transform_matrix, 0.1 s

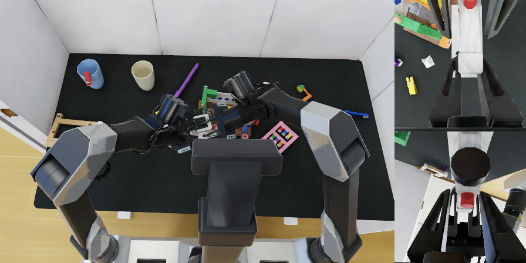R 312 23 180, -2 68 -73, -93 -28 -24, 34. L 302 62 166, 34 -48 -81, -93 -29 -22, 20. Camera -30 40 968, 39 1 -92, 1 -100 -1
right matrix: 0.368 -0.930 -0.022 0.312 -0.672 -0.282 0.685 0.023 -0.643 -0.237 -0.729 0.180; gripper: 0.034
left matrix: 0.126 -0.932 0.340 0.302 -0.832 -0.286 -0.476 0.062 0.541 -0.223 -0.811 0.166; gripper: 0.020

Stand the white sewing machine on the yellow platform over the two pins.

right matrix: 0.366 -0.930 -0.025 0.311 -0.674 -0.284 0.682 0.024 -0.641 -0.233 -0.731 0.177
left matrix: 0.126 -0.932 0.340 0.302 -0.832 -0.286 -0.476 0.062 0.540 -0.222 -0.811 0.166; gripper: 0.000
